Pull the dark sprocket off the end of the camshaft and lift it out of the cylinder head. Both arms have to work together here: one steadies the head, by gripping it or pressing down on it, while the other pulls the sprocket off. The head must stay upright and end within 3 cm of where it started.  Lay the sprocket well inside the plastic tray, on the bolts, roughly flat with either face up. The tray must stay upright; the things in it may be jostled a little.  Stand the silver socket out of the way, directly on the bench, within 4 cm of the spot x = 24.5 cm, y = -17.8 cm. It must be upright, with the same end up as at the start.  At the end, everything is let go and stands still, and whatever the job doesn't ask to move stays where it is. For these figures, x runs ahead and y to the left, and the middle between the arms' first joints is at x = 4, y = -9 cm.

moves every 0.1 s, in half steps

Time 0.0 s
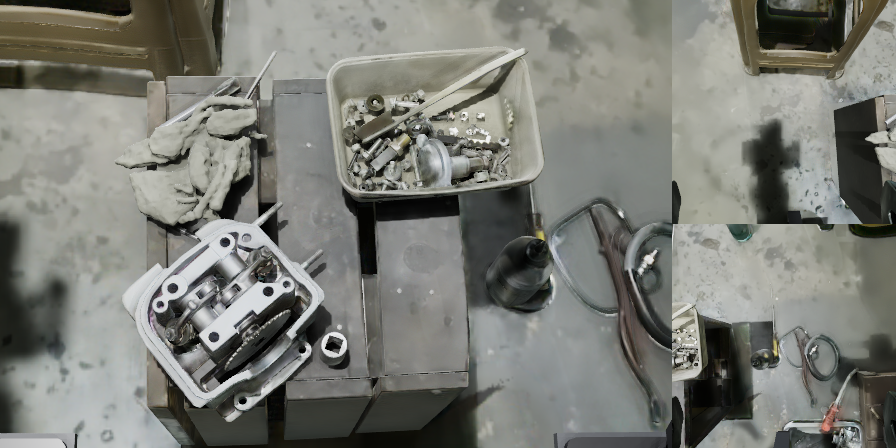C573 R592663335497589546600503502098 L419663335501588547600499500098

R481508496504490499463 L510514490494484499500
R461516492508480500463 L522526477487468499500
R441526482510470500480 L542540467483460495500
R428522476515464501500 L551540459484456493500
R428518478515462501500 L546536456484454493500
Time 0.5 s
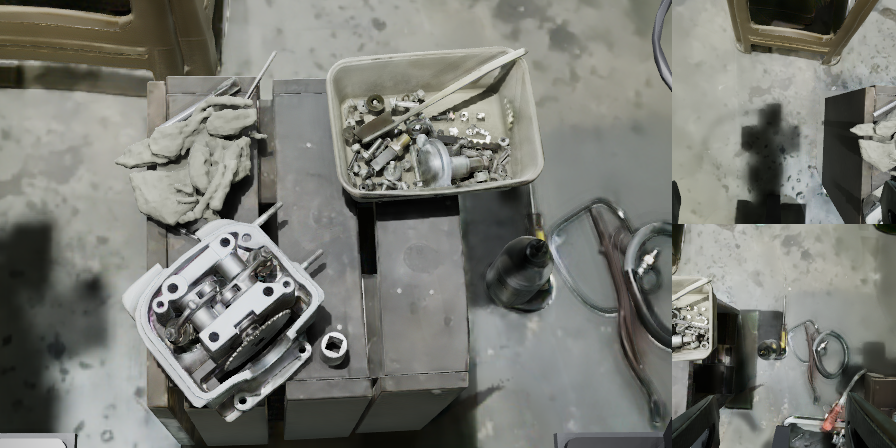C573 R584670330491589544599502515062 L428669332499592540599497511098

R431518482515464501500 L548536455484454491500
R433522483513466501500 L550540457484456491500
R431524482513466503500 L556544456482458492500
R447514489511474504500 L537532464486464493500
R447512489511474504500 L535528464486464493500
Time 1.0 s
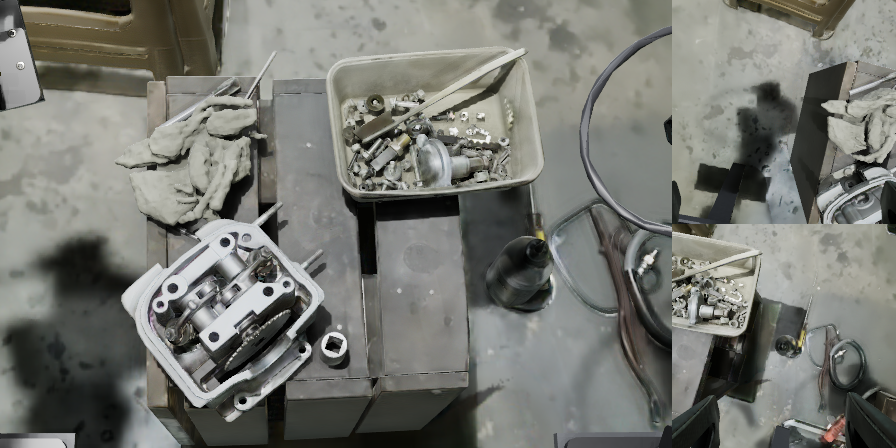C573 R573677325482588544594502534062 L441677326499595530596492528098

R442514488511472504500 L542534465484464493500
R432524479511468504500 L555544460480464492500
R448514484511476504500 L542538467483470495500
R448512486511478506500 L540538467481468496500
R445514489511478506500 L546540466480466494500
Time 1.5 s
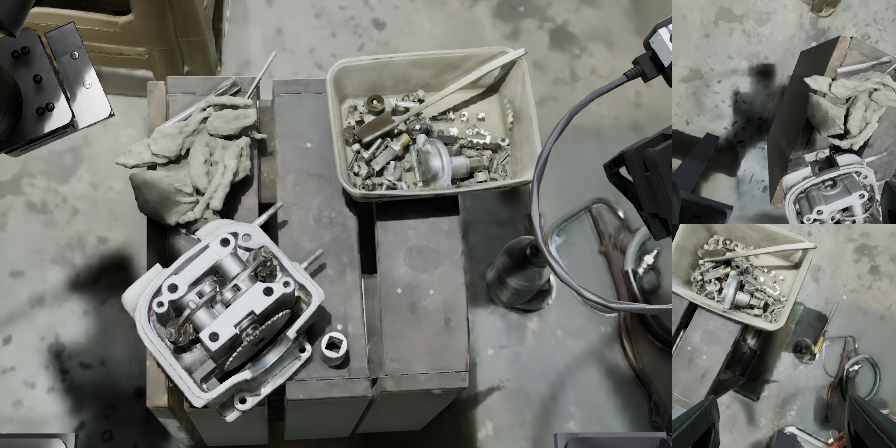C573 R562683320474587541586502552062 L452683321500598522590490543098

R433522481511472506500 L560546463476466493500
R449514488511480504500 L548540467480472494500
R449512490511480506500 L549538469480470492500
R443514489511478506500 L552540467480470492500
R433522481511472506500 L564546462478468490500
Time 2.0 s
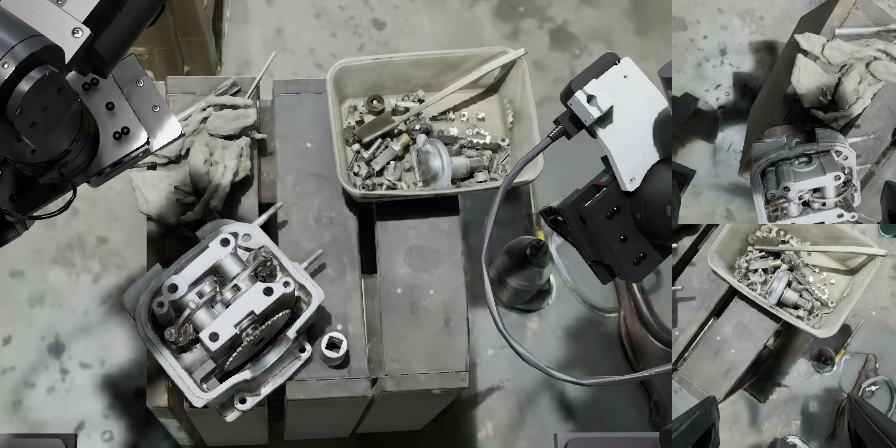C573 R551690314466587536574502567062 L464690315503599511583491555098

R447514489511480506500 L551540469480474494500
R445512489512480508500 L544538468481476498500
R438512486512478510500 L542538467480476500500
R426520479510472510500 L545546462478478503500
R422522479510472510500 L539542463478480503500
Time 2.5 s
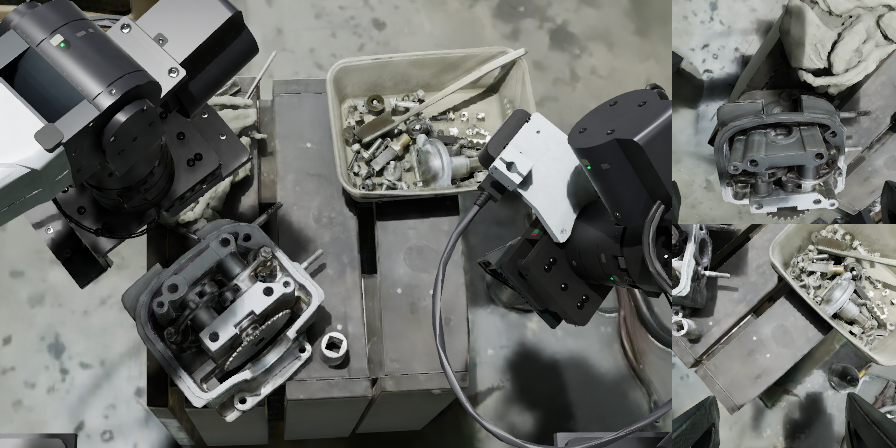C573 R539696307458586530560501580062 L476698310505600501577495564098

R419522482512472510500 L530534469482480502500
R417522483512472510500 L523526475486480501500
R419528482510476510500 L510518480488486502500
R421532482510482510500 L501514484491490504500
R421536482508484511500 L493508487491494504500
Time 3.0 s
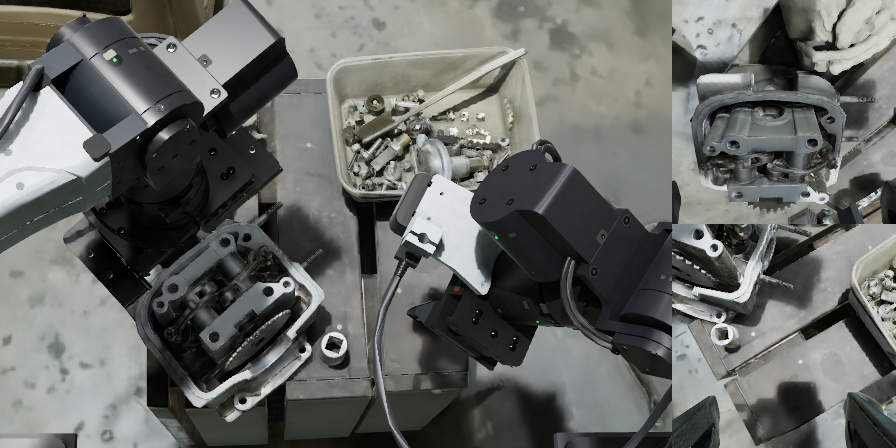C573 R526705300452585523542500591062 L481701308508600497572496570098

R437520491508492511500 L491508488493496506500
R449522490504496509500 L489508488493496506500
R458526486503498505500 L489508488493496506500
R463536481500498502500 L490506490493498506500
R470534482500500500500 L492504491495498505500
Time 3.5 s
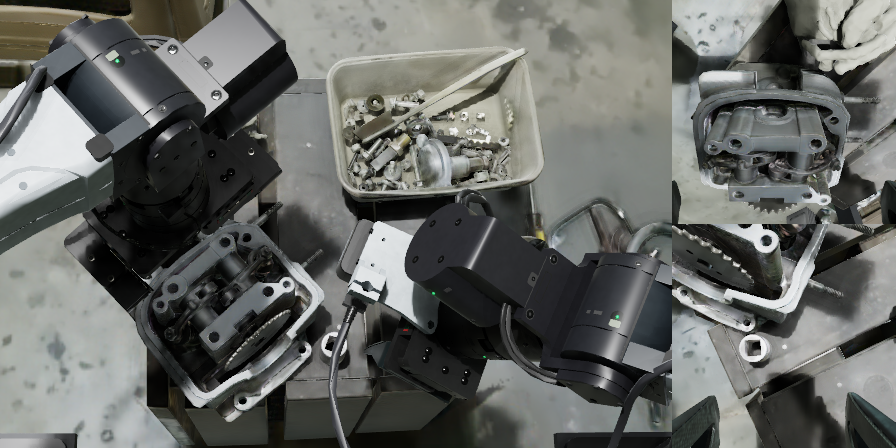C573 R519714295452586519537500593062 L481702307507600496571498571098

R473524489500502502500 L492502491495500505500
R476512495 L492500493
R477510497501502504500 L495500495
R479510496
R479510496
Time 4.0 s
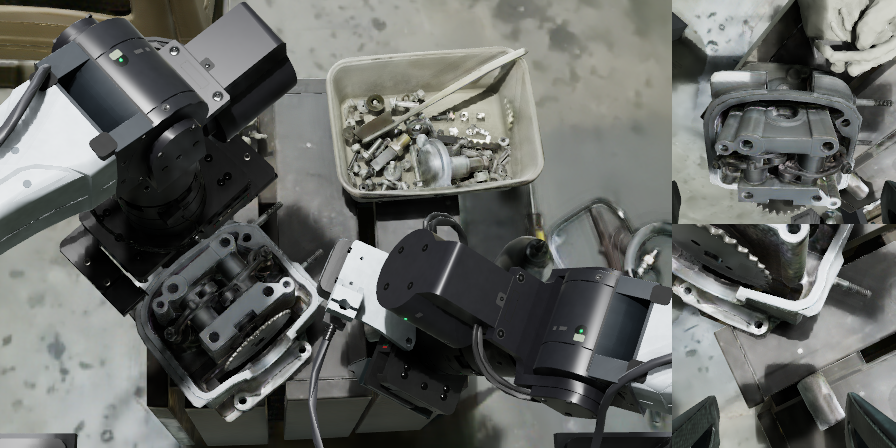C573 R516718293453587518537501593062 L479702306505600494570501571098

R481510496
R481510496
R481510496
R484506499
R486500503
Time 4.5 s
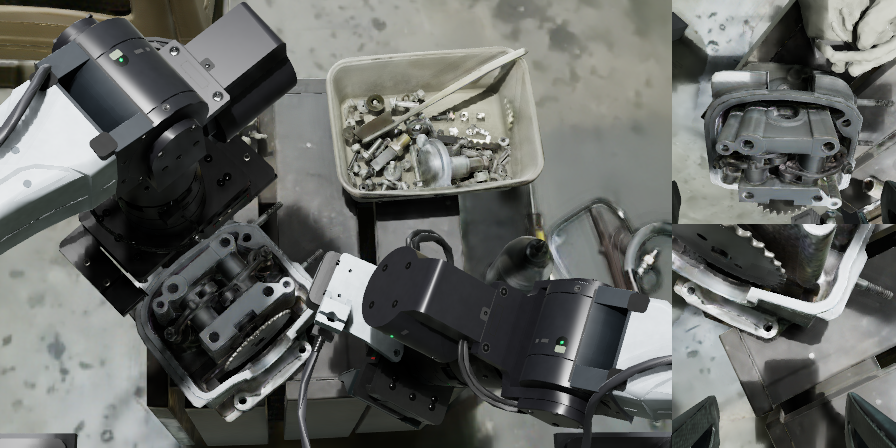C573 R514721292454587517537501593062 L479702306505600494570501571098

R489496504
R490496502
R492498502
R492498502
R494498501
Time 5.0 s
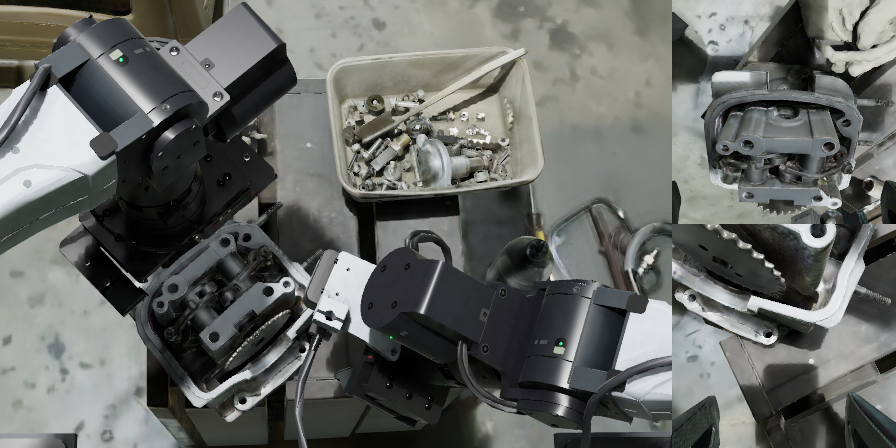C573 R513720292452586518537501593062 L479702306505600494570501571098

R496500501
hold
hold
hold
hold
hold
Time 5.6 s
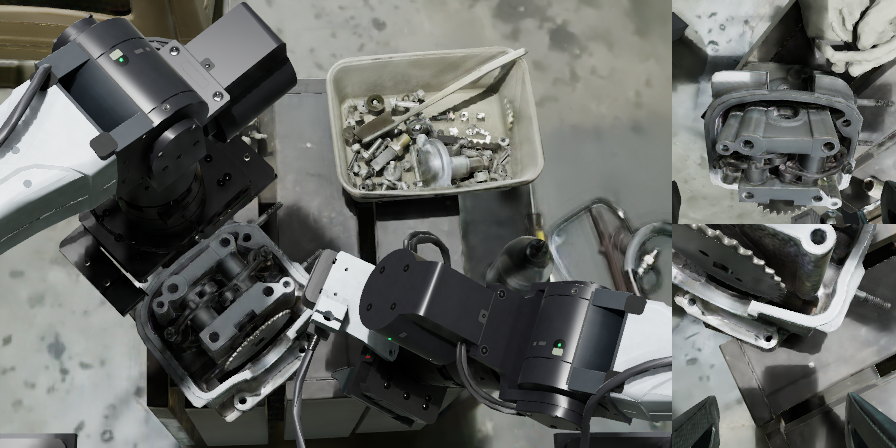C573 R513720292452586519537500593062 L479702306505600494570501571098

R497496496500486508483 L510502498493502487500
R496494493497474517483 L519504492485504477500
R505492493497464525491 L518510490475506466500
R507482496499458533500 L515514493469506461500
R511478496502452538500 L511518494467506460500
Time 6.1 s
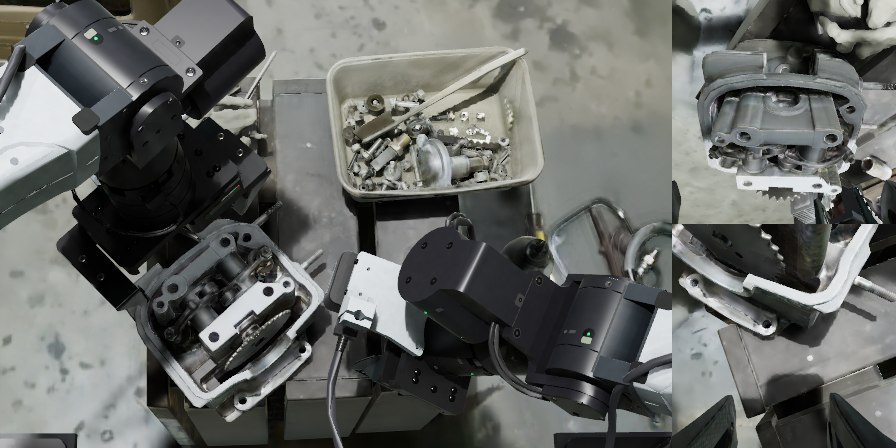C573 R517722293444582512527504596046 L480704306518597482570501571098

R515480495502448540500 L513518493467506458500
R523484495505446542500 L511520494469506457500
R530484496505444542500 L509520494469506457500
R532484495505444544500 L504520497474504463500
R534484495507444543500 L500522500475502470500
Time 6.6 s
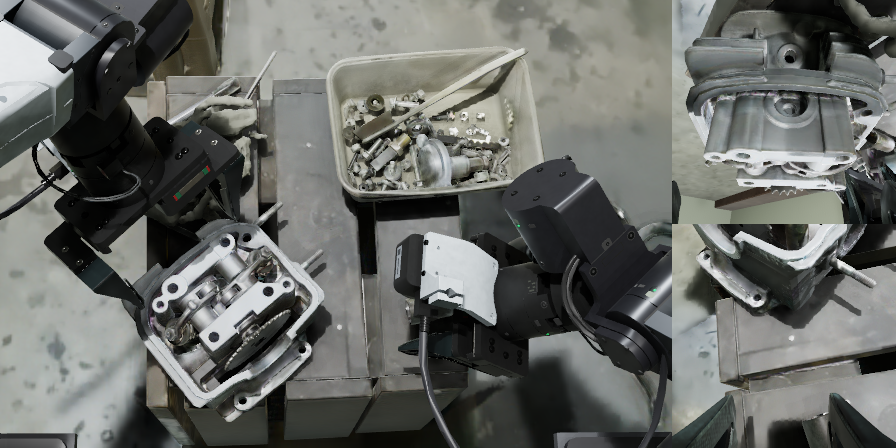C573 R525724298428569499506507600046 L479709306536585463570502572098

R536492495506448540500 L504522497483502477500
R537498492503454536500 L509522494488502482500
R526494486502462530500 L511514492493502485500
R516486490504468528500 L512512491496502489500
R508476500507476525500 L511510494498500490500
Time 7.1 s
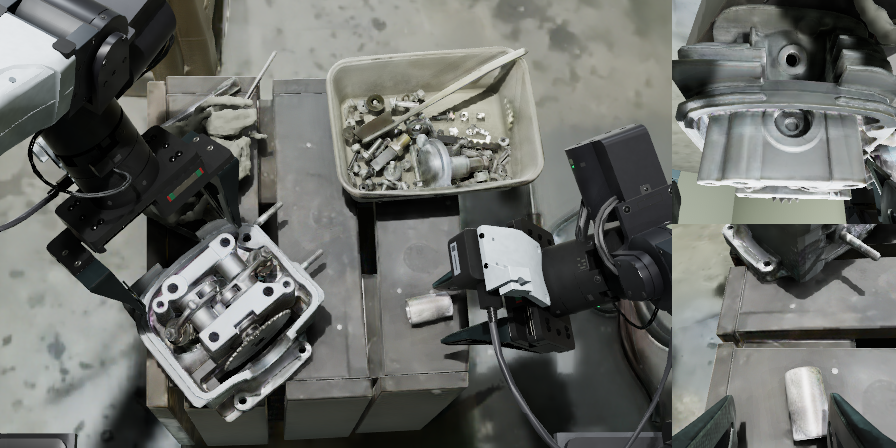C573 R533728300421560487488506599046 L480712305542580457570502571098

R508476509504480522500 L509512492499500494500
R508480509502486518500 L509510492
R507482505499488516500 L509508494
R504482499497490515500 L509506494
R504480497497490515500 L511508492
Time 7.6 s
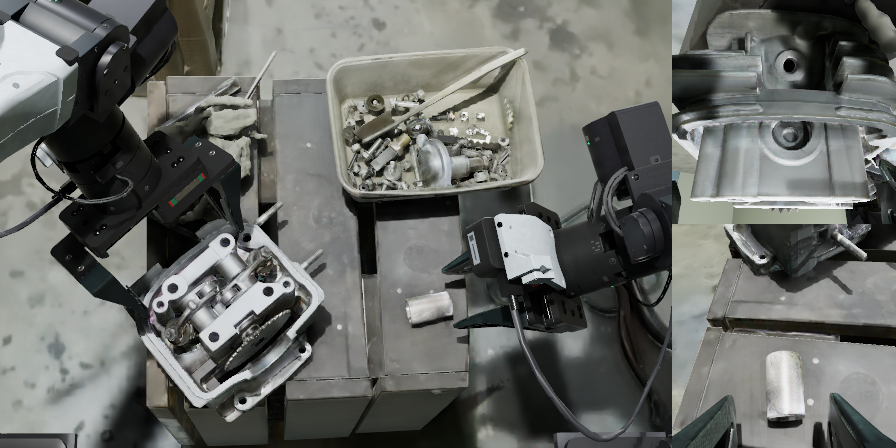C573 R535728303420557484482501598046 L480714305542580457571501571098

R504480499495490517500 L512510489
R506480501495490517500 L512514487
R504478497493492516500 L510510490
R498476492495494515500 L509506494
R496474491495496513500 L507500496
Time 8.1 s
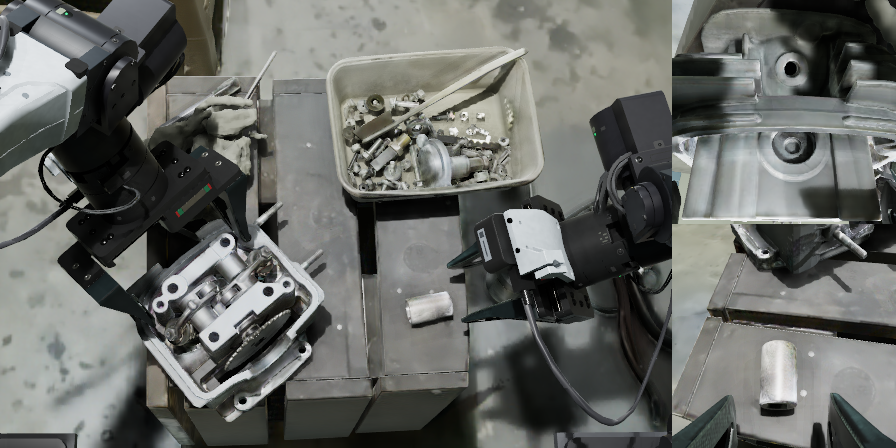C573 R537729305419555481477499597046 L481716304542580457571500570098

R496476491492498512500 L505500495
R496476491490500512500 L505500495
R496476493490500512500 L505500495
R497480495492502510500 L505498495
R497486495493500506500 L504498497
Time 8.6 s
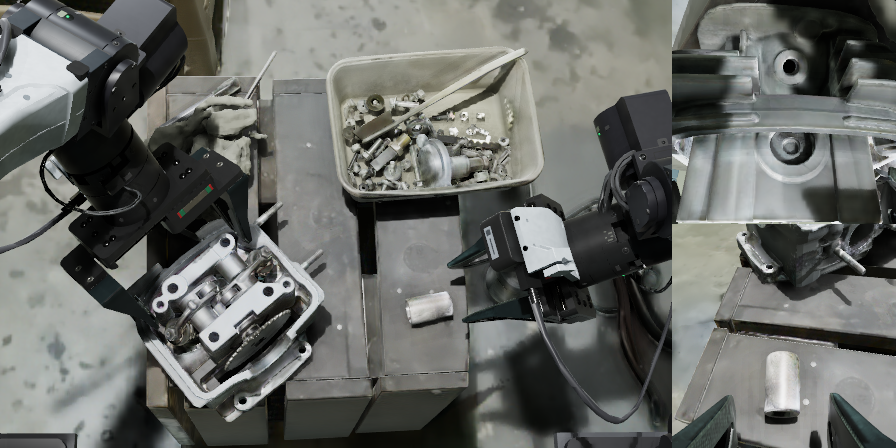C573 R537727304417551480476500597046 L482716303543579457570501571098

R497494495495500503500
R500496498
hold
hold
hold
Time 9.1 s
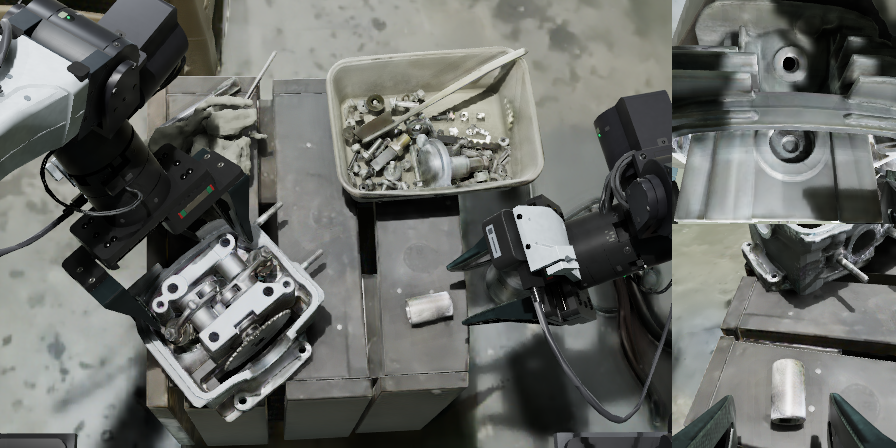C573 R536726303416550479476502597046 L482716303544579456570501571098

hold
hold
R489518504504502499500 L498498500500500500479
R479530506504504499500 L498498500500500500479
R477536505504504499500 L500498498500500500488
R477536499 L500498498500502500492
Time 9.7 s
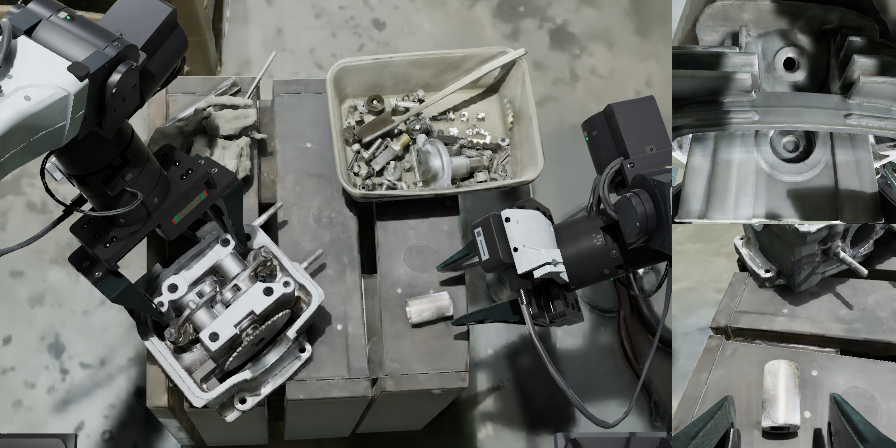C573 R534729304416550480477501597046 L482716303544579456570501571085

R482532500502504500500 L500498500500500500492
R485530497500504498500 L500498500500500500492
R489526494
R489524496 L500500500
R491524496
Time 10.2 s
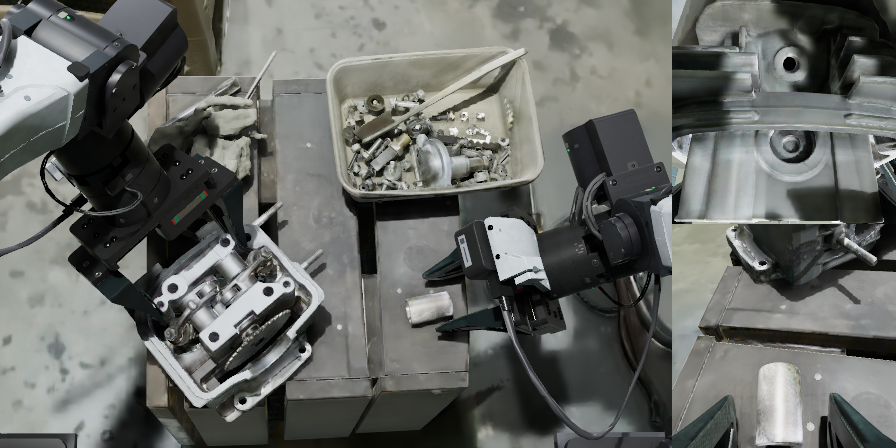C573 R532733303415549480479502598046 L482716303544579456570501571085

R493526495 L500502500
R495522495
R495516497 L500504498
R497512496 L500504500
R499510496 L500504500
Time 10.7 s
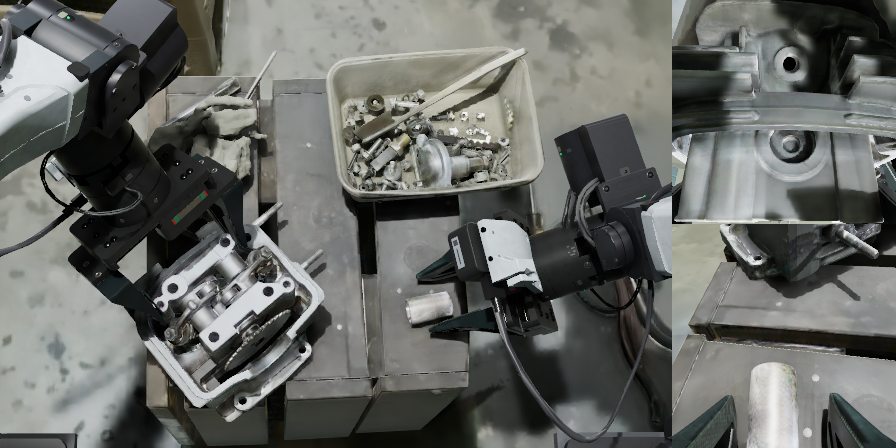C573 R531735304415549481479502598046 L482716303544579456570501571085

R501510494 L500504500
R500512492 L500504500
R501510494 L500504500
R502508498 L500504500
R502504502 L500504500
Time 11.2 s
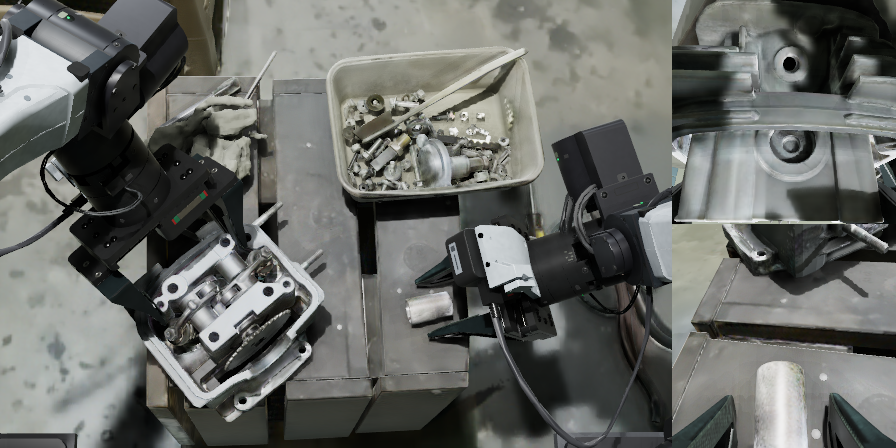C573 R531736303415550481479502598046 L482716303544579456570501571085

L500504500
L500504500
L500504500
L500504500
L500504500
L500504500
L500504500
R500500500500500500467 L498504500
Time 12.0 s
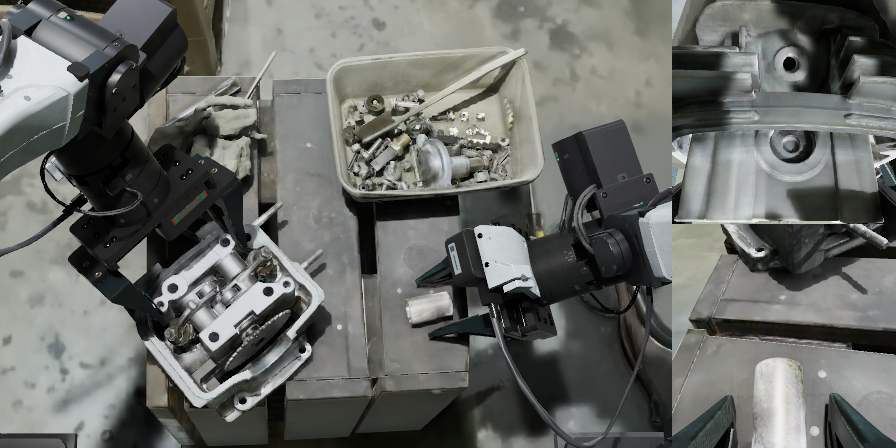C573 R531736303416551481479502598039 L482716303544579456570501571085

R500500500500500500467 L500504500
R500500500500500500481 L500504500
R500500500500500500491 L500504498
R500500500500500500491 L500504500
R500500500500500500491 L500504500
R508494488498496490490 L500504500
R516488478496494478490 L500504500
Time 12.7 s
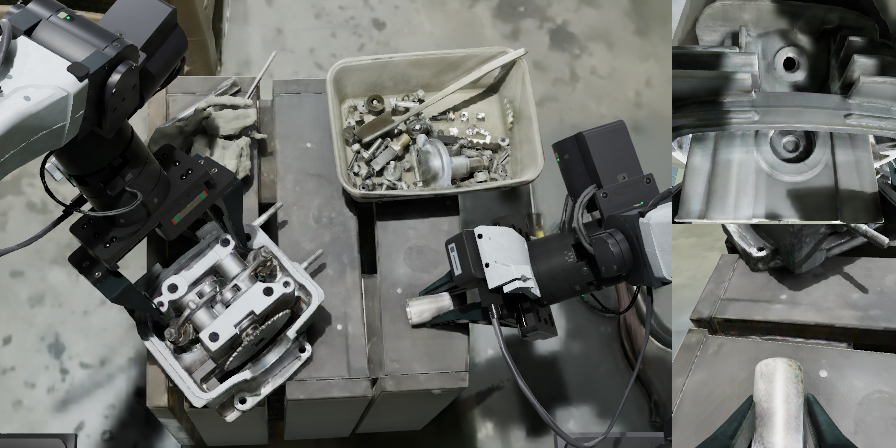C573 R531736302417552481479503598023 L482716303544579456570501571085

R515476485503492473490 L500504500
R509466496511490473490 L500504500
R506470511521486473490 L500504500
R508478517524486470490 L500504500
R510490516528482466490 L500504500
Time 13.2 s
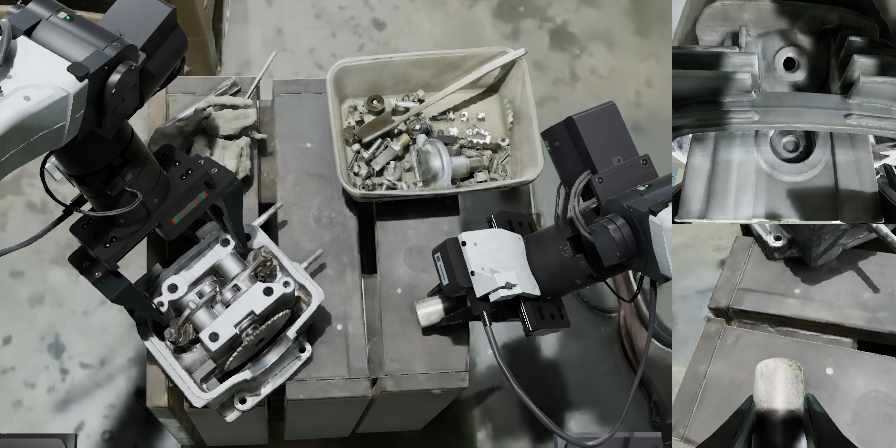C573 R533732302429567480472498596023 L482716303544579456570501571085

R510494518531480461490 L500504500
R509492523533478461490 L500504500
R508490527535478462490 L500504500
R508488529535480462490 L500504500
R508486527537480462490 L500504500
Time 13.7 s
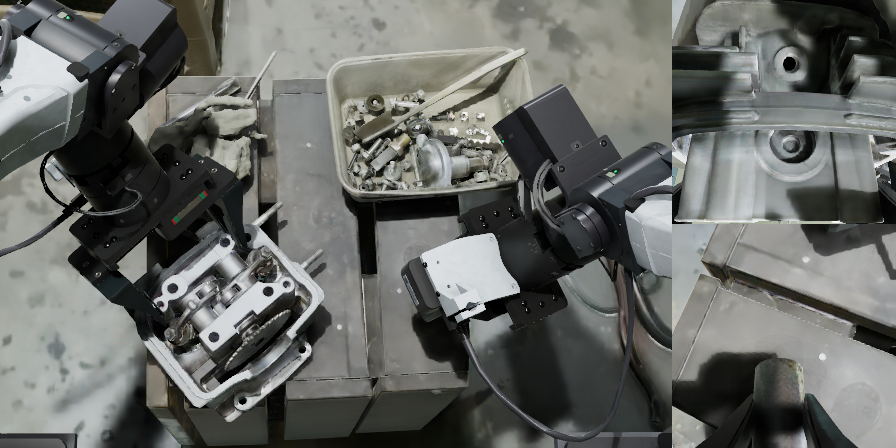C573 R533732304450585484456491589023 L482716303544579456570501571085

R508484527537480462490 L500504500
R508480531537480462490 L500504500
R507480533537480464490 L500504500
R507480533537480464490 L500504500
R507482531537480462490 L500504500
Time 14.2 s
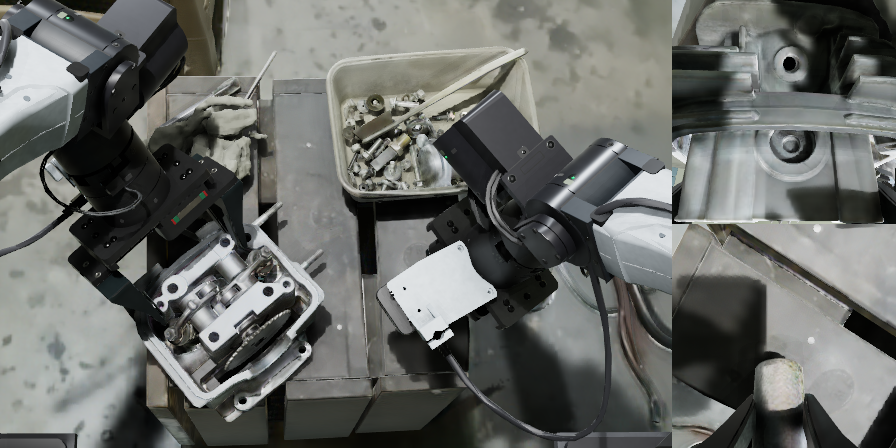C573 R533730306472596497440485579023 L482716303544579456570501571085

R507484531535480460490 L500504500
R505484532535480460490 L500504500
R505484534535480460490 L500504500
R503484534537480462490 L500504500
R503486534537480462490 L500504500
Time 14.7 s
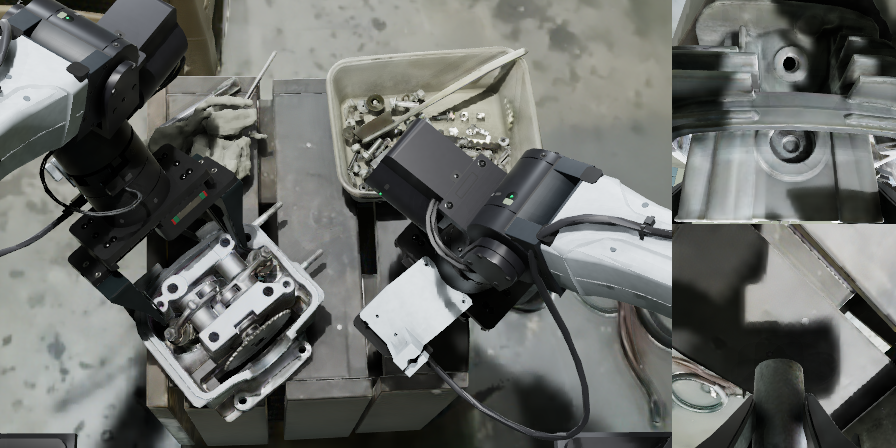C573 R533729309495599513426487566023 L482716303544579456570501572085

R501488535537480462490 L500504500
R501490535537480462490 L500504500
R499490535537480464490 L500504500
R499490533537480464490 L500504500
R496492527532480467490 L500504500
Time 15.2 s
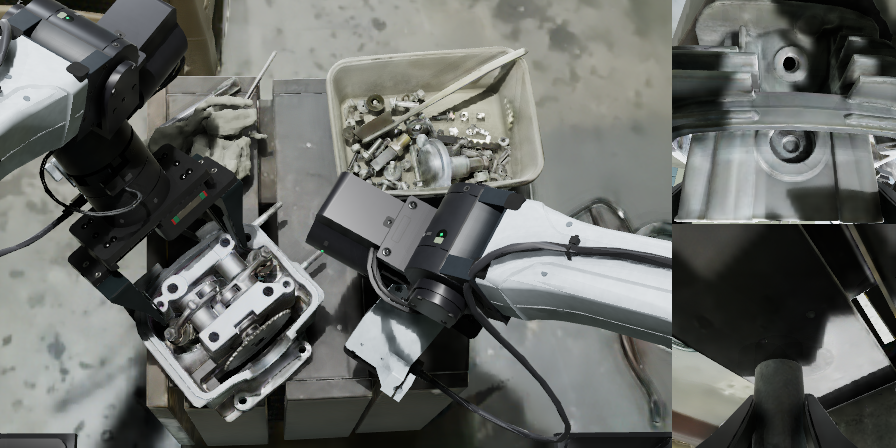C573 R533730311513594531416494553023 L482716303544579456570501572085

R490494520526482470490 L500504500
R490498520522486477490 L500504500
R493500518519488482490 L500504500
R498498519516492487490 L500504500
R495500517513494493490 L500504500
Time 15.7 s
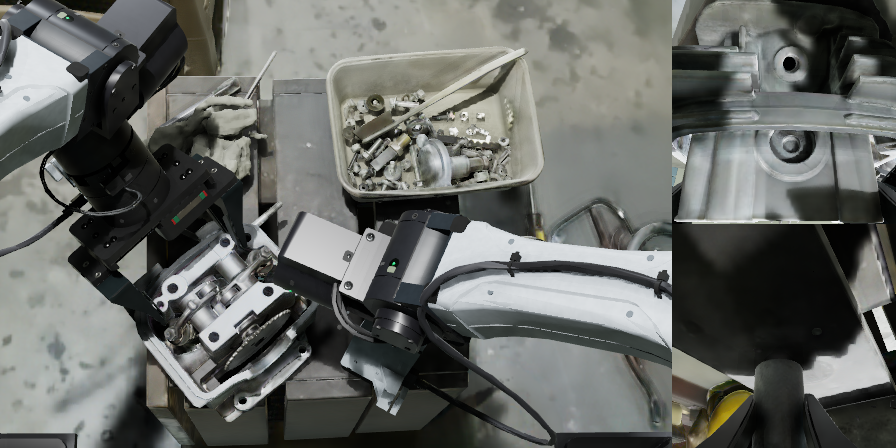C573 R532733312522589540411501546022 L482716303544579456570501572085

R495504515509496496490 L500504500
R495508515507496496490 L500504500
R499510513505496497490 L500504500
R500508510505498495490 L500504500
R502506510505498495490 L500504500
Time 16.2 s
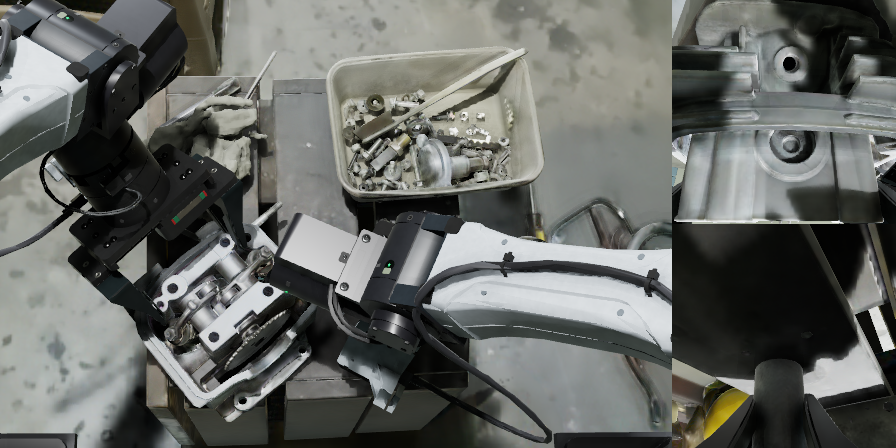C573 R531733313522588542411500546022 L482716303544579456570501572085

R502506510505498495490 L500504500
R502506510505498497490 L500504500
R502506508 L500504500
R502506508 L500504500
R503506504 L500504500
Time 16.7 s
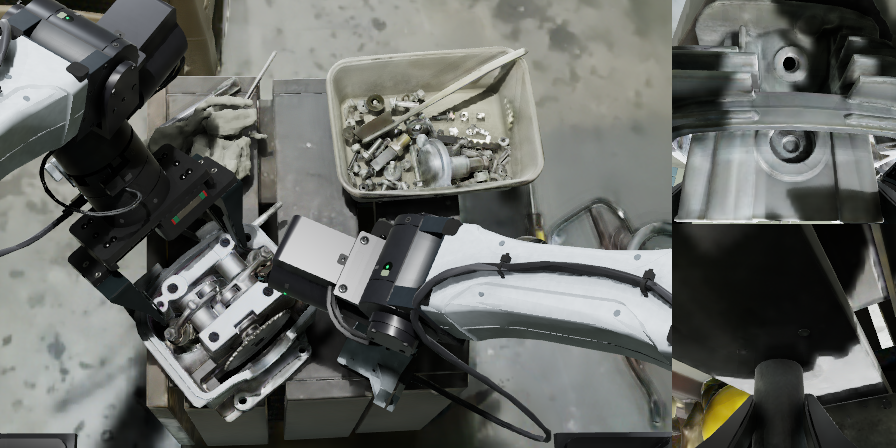C573 R531733314522587544411500545022 L482716303544579456570501572085

R503506504 L500504500
R502506502 L500504500
R502506500 L500504500
R502506500 L500504500
R502506500 L500504500
R502506500 L500504500
R502506500 L500504500
R502506500 L500504500
R502506500 L500504500
R502506500 L500504500
R502506500498502498524 L500504500
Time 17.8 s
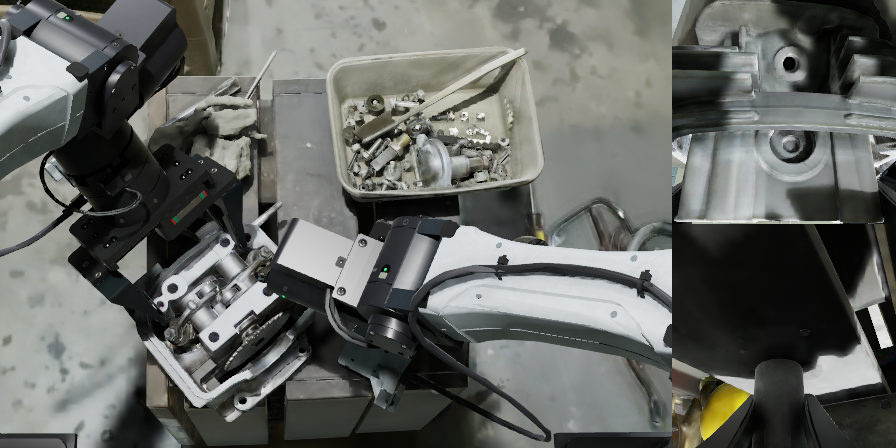C573 R531733314522587545410500544025 L482716303544579456570501572085

R502506500498502500524 L500504500
R500504500498502500517 L500504500
R502494500 L500504500
R498490500 L500504500
R498490498 L500504500
R507470494497500496500 L500504500
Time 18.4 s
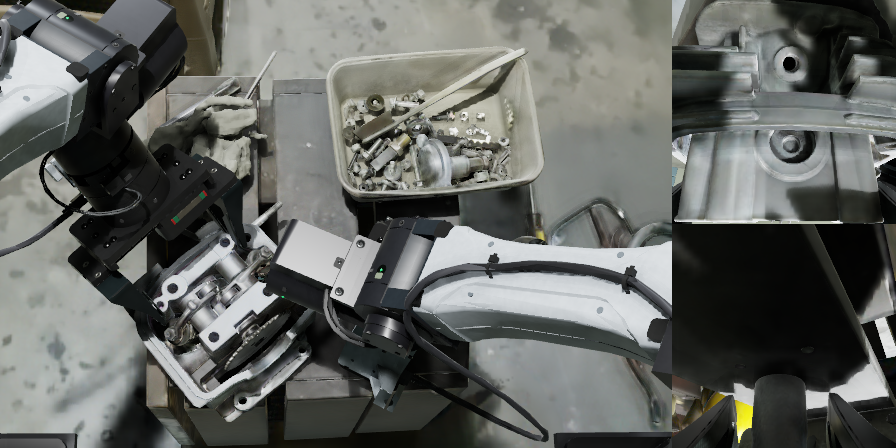C573 R532735314524587544410502544045 L482716303544579456570501572085

R518452488494500493500 L500504500
R515434485492502493500 L500504500
R508426482491504498500 L500504500
R493424469482512502500 L500504500
R482426453473520506500 L500504500
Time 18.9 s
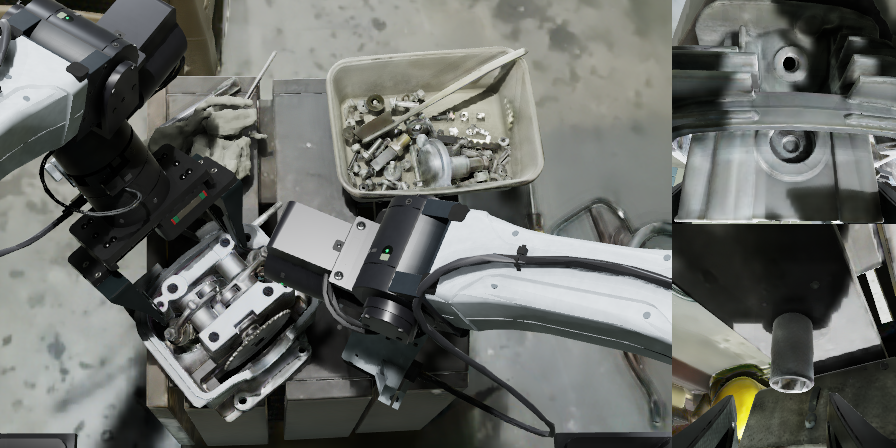C573 R531724312525589539412505547045 L482716303544579456570501572085

R459422441466528511500 L500504500
R449420433460532514500 L500504500
R434430428459534517500 L500504500
R425440424457534517500 L500504500
R424462430462530516500 L500504500
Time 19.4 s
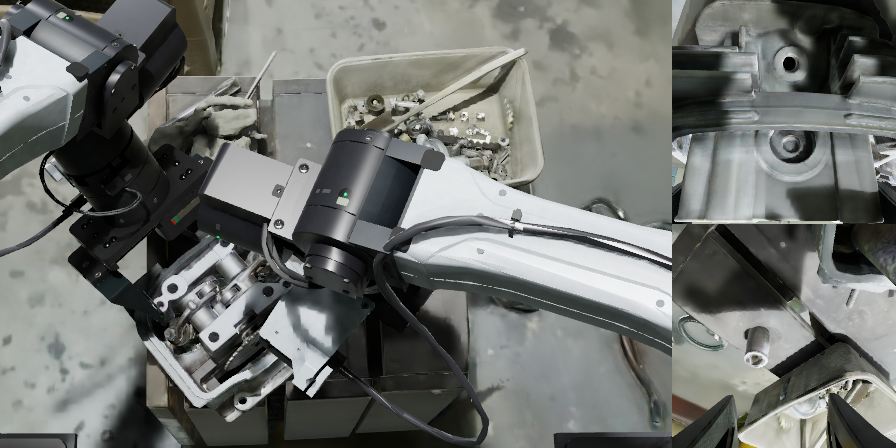C573 R516707305515597519421500561045 L482716303544579456570501572085

R423478436469526517500 L500504500
R429492443474522514500 L500504500
R446498454480518510500 L500504500
R449502460484514510500 L500504500
R456504464488512509500 L500504500
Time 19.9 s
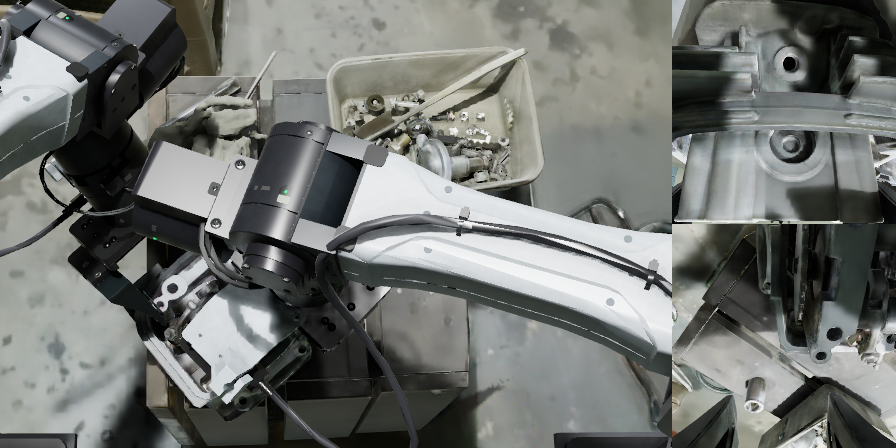C573 R504705299507600507428500570045 L482716303544579456570501572085

R454504467489510508500 L500504500
R457504470489508506500 L500504500
R460504474491506506500 L500504500
R465504477493506506500 L500504500
R475504479493504504500 L500504500
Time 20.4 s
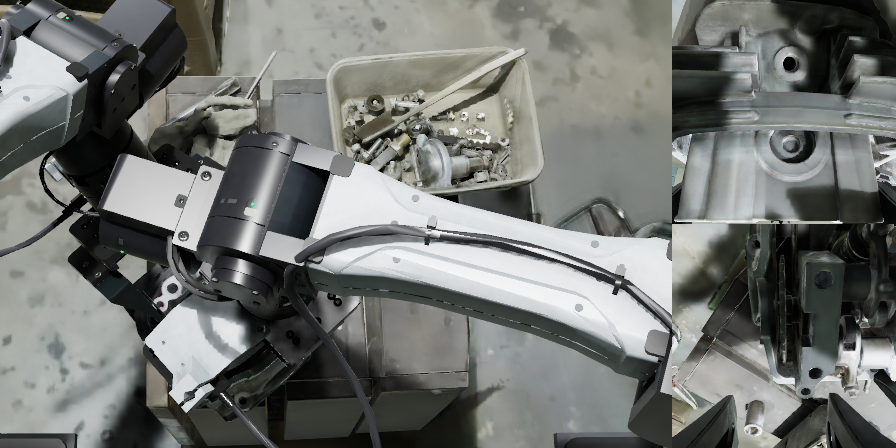C573 R498705296504600504431500573045 L482716303544579456570501572085

R477506478493504506500 L500504500
R476510481493504506500 L500504500
R473514479493502506500 L500504500
R473516479493502506500 L500504500
R476514481493502504500 L500504500
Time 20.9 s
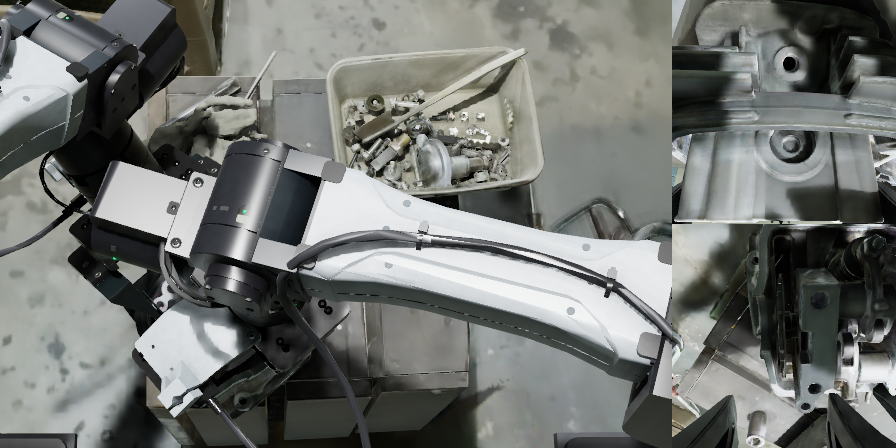C573 R496706294503600502433500574045 L482716303544579456570501572085

R480512484495502503500 L500504500
R483510485 L500504500
R483506487 L500504500
R485506487 L500504500
R485506487 L500504500
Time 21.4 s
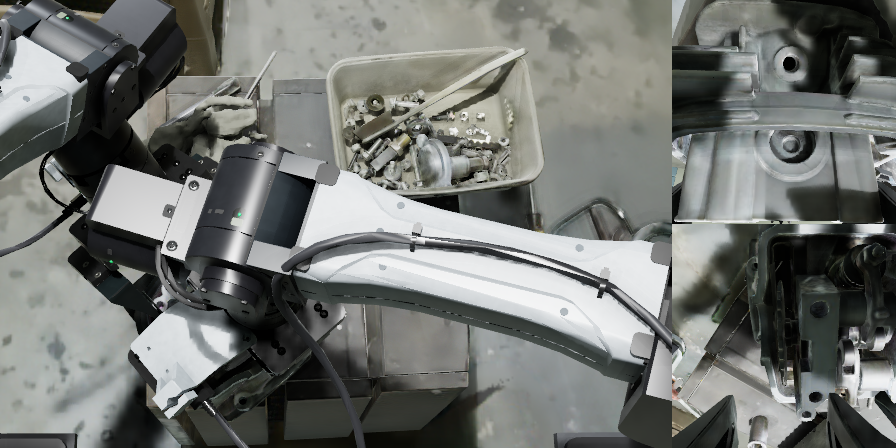C573 R496707294503600501433501575045 L482716303544579456570501572085

R485506489 L500504500
R489502494 L500504500
R493498497 L500504500
R496496501 L500504500
L500504500
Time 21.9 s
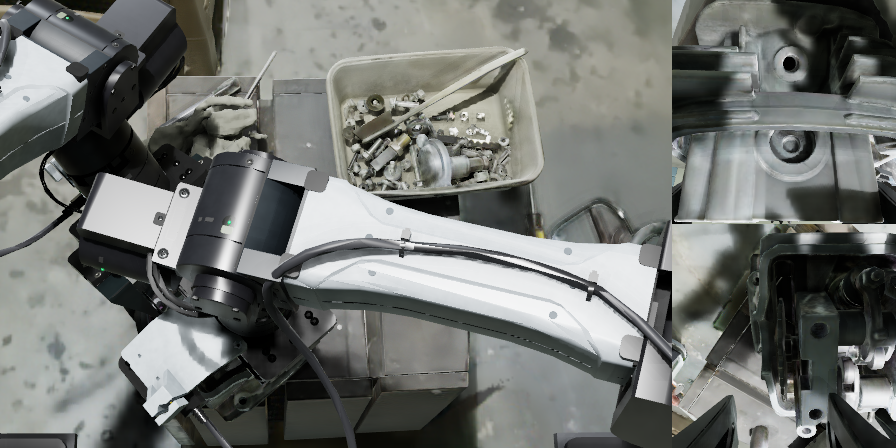C573 R494708293501600500433501575045 L482716303544579456570501572085

L500504500
L500504500
L500504500
R502504502500498500467 L500504500
R503508504500498500466 L500504500
R503512504500498500480 L500504500
R505516503 L500504500
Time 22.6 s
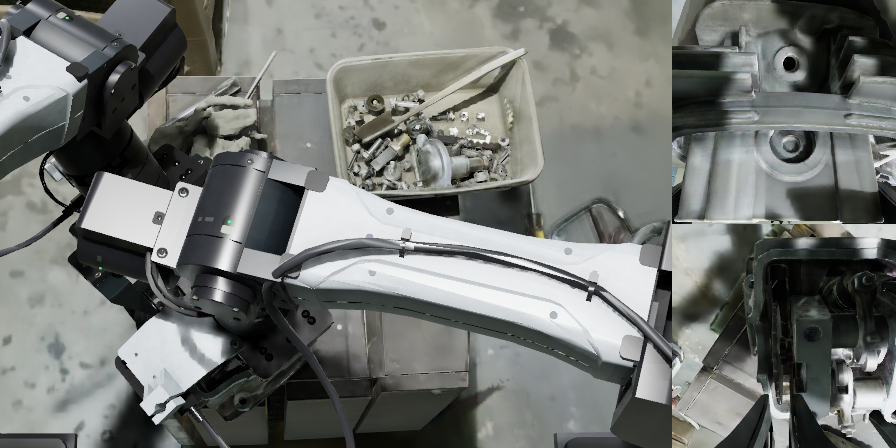C573 R493708293500600500433500575012 L482716303544579456570501572085

R509522502 L500504500
R511526502 L500504500
R511530502 L500504500
R509528502 L500504500
R507524503 L500504500
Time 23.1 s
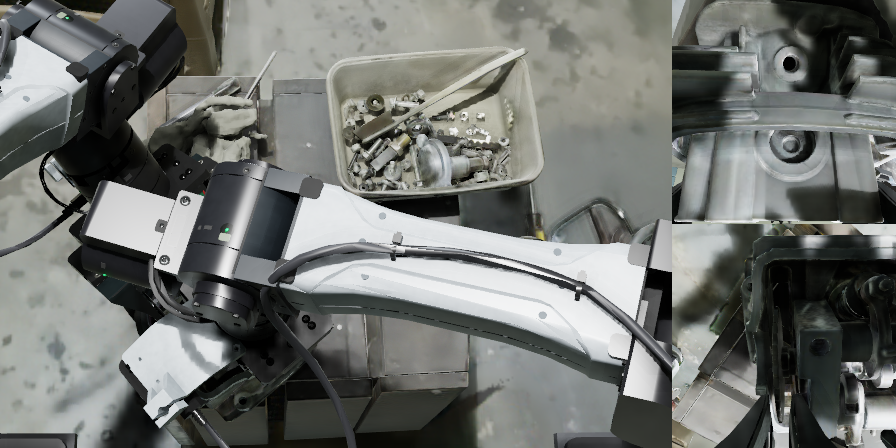C573 R493712293501600500433501575012 L482716303544579456570501572085

R507520503 L500504500
R507522503 L500504500
R509522502 L500504500
R511524502 L500504500
R513526501 L500504500
